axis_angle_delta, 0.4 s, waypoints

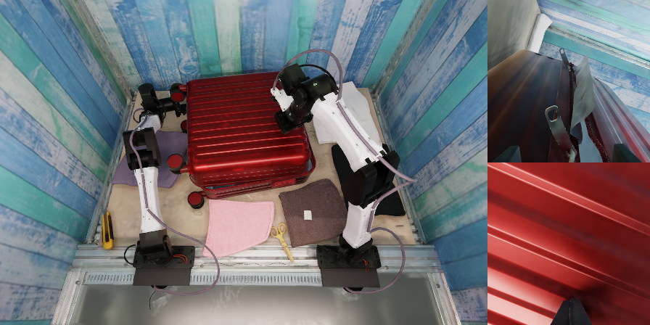R 366 -100 242, 28 16 -95, 49 -87 -1, 0. L 618 248 108, 31 -95 -3, 35 8 93, 46. Camera -170 18 947, 50 2 -87, 0 -100 -2

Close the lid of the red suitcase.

right position: -0.7 -0.6 -1.8; rotation: -0.56 0.82 -0.10 5.5
left position: 0.1 0.1 -0.7; rotation: -0.01 1.00 0.09 0.3; gripper: 4.7
